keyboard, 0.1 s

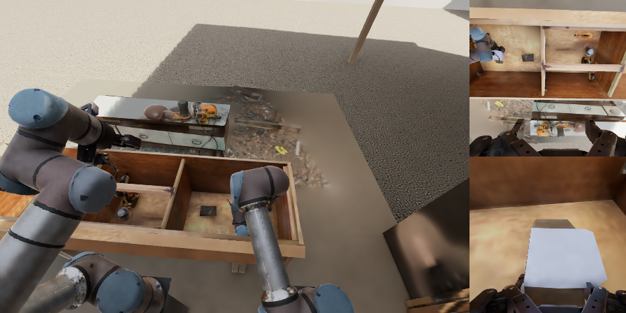R 107 1291 559, 11 83 55, 98 1 -20, 78. L -348 493 469, 3 85 52, -100 1 5, 88. Camera 1329, 3 75 66, 100 -3 0

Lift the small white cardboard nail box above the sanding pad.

R> f2 s1
